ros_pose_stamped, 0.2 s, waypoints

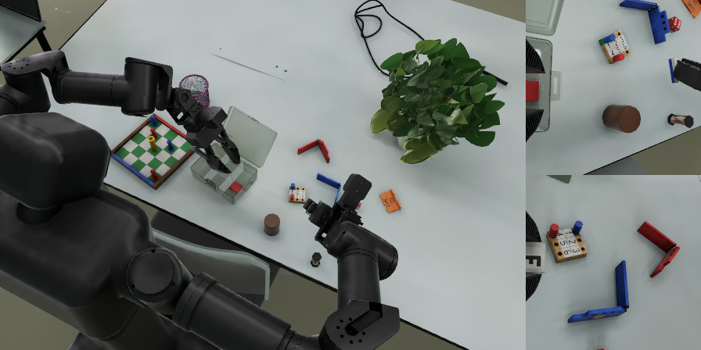R 420 -358 91, 50 43 -75, 9 -89 -44, 27. L 421 -109 120, -7 -63 -77, -99 16 -5, 31. Camera -166 -492 1236, 46 23 -86, 44 -90 0
right_pose: {position: {x: 0.4197, y: -0.3576, z: 0.0906}, orientation: {x: -0.936, y: 0.015, z: -0.265, w: 0.231}}
right_gripper: {position: 0.0270}
left_pose: {position: {x: 0.4208, y: -0.1087, z: 0.1201}, orientation: {x: 0.603, y: -0.723, z: 0.235, w: 0.242}}
left_gripper: {position: 0.0313}

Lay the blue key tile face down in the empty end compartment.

right_pose: {position: {x: 0.4192, y: -0.3152, z: 0.1175}, orientation: {x: -0.910, y: 0.044, z: -0.265, w: 0.317}}
right_gripper: {position: 0.0162}
left_pose: {position: {x: 0.4200, y: -0.0963, z: 0.1361}, orientation: {x: 0.586, y: -0.692, z: 0.296, w: 0.300}}
left_gripper: {position: 0.0309}
